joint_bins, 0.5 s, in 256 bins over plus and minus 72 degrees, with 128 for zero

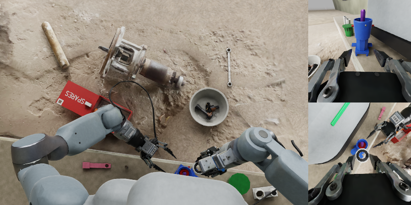R joints -56 34 -19 119 -20 -11 -69, 158 -110 295, -24 39 -89, 85 53 0, 45. L joints 44 -58 41 -59 -14 -40 60, 159 -7 180, -43 -82 -36, -88 47 -1, 65. Camera 100 44 1551, 21 3 -98, 14 -99 0

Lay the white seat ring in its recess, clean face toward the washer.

128 128 128 128 128 128 128 0 131 117 128 134 137 130 122 164
